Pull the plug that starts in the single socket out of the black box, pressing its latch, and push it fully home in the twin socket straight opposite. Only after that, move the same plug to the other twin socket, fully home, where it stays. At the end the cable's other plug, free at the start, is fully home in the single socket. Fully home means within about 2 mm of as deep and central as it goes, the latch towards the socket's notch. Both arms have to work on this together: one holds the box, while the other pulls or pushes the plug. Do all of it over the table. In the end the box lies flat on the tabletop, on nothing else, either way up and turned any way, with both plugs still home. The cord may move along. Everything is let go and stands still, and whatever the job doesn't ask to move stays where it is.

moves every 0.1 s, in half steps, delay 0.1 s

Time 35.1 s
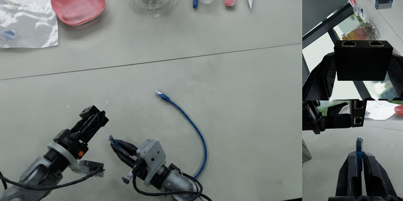C565 R480676305421505561560519577007e536670235 L473665317556515582448583520056e422663240

R510464497510498507494 L513518489494506502490
R504478500506498504494 L511512493
R500486502 L508510495
R498494504 L504508496
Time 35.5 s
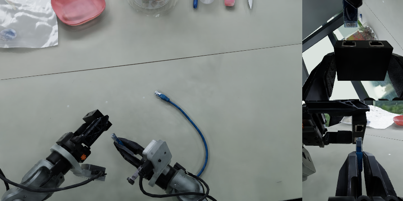C565 R482671304420500560559517579007e538669234 L474667316558517580448583520056e422663240

R496494504 L504506496
R498496504 L504506496
L504506496
L504506496
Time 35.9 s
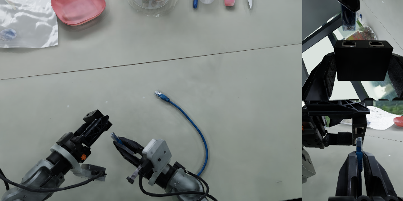C565 R482671305420499560559517579007e538669234 L474667316558517580448583520056e422663240

L504506496
L504504498
L502504498
hold
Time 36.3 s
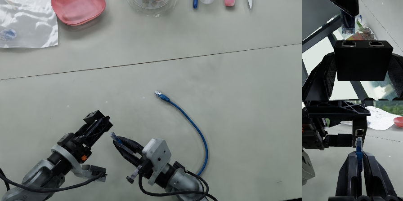C565 R482671305420499560559517579007e538669234 L475667315558518580447583520056e422663240

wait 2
R498500500
R498500498502496502494
R496498500
R496498504
R494496506
R494496506
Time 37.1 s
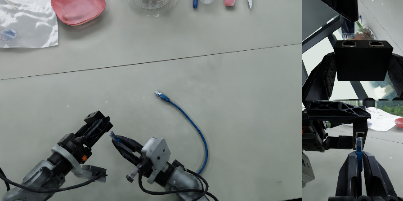C565 R481670305419498559557517580007e537670235 L475667315558518579448583520056e422663240

R494496504
R494498504
R494498502
R496498500
